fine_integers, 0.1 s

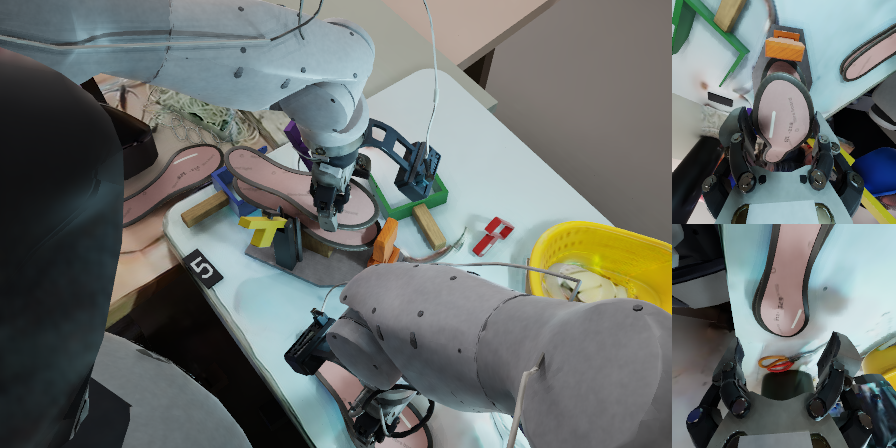R 291 -140 120, 2 -6 -100, 99 -13 2, 102. L 484 51 183, 5 -3 -100, -97 -24 -4, 81. Camera 16 -229 986, 46 28 -84, 52 -85 0
29079,-14006,11957,23144,20367,-459,10241,48383,5065,18287,-24664,19371,-949,8070

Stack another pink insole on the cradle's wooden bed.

29052,-14017,11942,23164,20368,-474,10250,48585,4873,17792,-24705,19398,-1028,3990
